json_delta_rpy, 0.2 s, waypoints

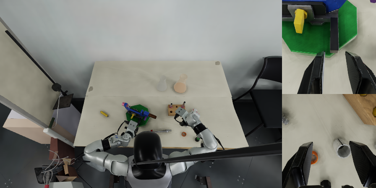R 283 -250 82, 22 13 -97, 70 -71 6, 49. L 266 72 55, 67 -37 -64, -48 -88 1, 27. Camera -96 17 1053, 53 1 -85, -3 -100 -3

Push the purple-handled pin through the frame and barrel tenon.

{"right": {"position": {"x": -2.1, "y": -20.6, "z": -12.0}, "rotation": {"roll": -0.1, "pitch": 2.6, "yaw": -3.6}, "grip": 0.60}, "left": {"position": {"x": -0.2, "y": 0.1, "z": -0.4}, "rotation": {"roll": 0.0, "pitch": 0.2, "yaw": 0.0}, "grip": 0.34}}
